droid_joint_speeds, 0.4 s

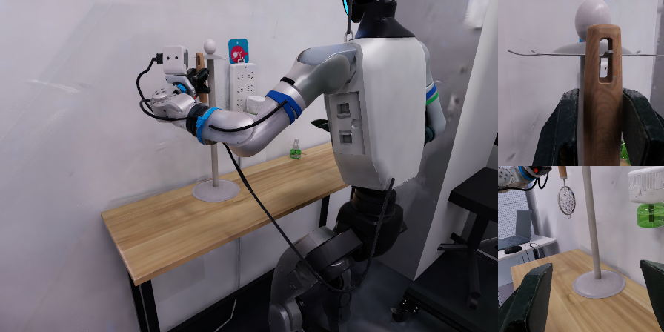R joints 7 -22 -3 2 37 -17 72, 193 -105 199, 44 88 19, 90 -42 -12, 55. L joints -22 52 22 16 -61 9 -71, 308 225 363, 51 -79 34, -84 -54 1, 22. Camera -348 575 432, 73 -55 -40, -60 -80 0

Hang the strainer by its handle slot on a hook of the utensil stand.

[0.00, 0.00, 0.00, 0.00, 0.00, 0.00, 0.00, 0.31, -0.01, -0.01, -0.01, -0.02, 0.01, 0.00, 0.03, 1.00]
